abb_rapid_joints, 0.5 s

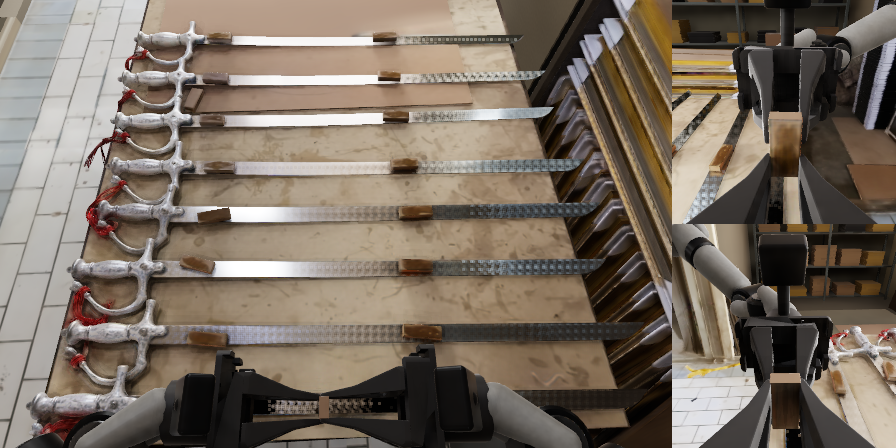R joints 10 50 -22 -110 31 -21 -65, 338 -32 136, -1 100 0, 100 1 0, 17. L joints -5 47 -44 -98 28 -29 -52, 338 -13 112, 1 -100 -1, -100 -1 -1, 17. Camera 313 -33 552, 45 0 -89, 0 -100 0
T_ROB_R: MoveAbsJ [9.9,50.2,-21.9,-110.3,31.2,-20.6,-65.3], vmax, fine, tool0;
T_ROB_R: g_MoveTo 16.5;
T_ROB_L: MoveAbsJ [-4.8,46.8,-43.6,-98.0,28.4,-29.2,-52.4], vmax, fine, tool0;
T_ROB_L: g_MoveTo 16.5;

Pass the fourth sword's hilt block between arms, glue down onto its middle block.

T_ROB_R: MoveAbsJ [10.0,51.7,-21.2,-110.3,32.2,-21.1,-65.9], vmax, fine, tool0;
T_ROB_R: g_MoveTo 10.9;
T_ROB_L: MoveAbsJ [-5.2,49.2,-42.7,-98.1,30.0,-29.8,-53.6], vmax, fine, tool0;
T_ROB_L: g_MoveTo 30.6;
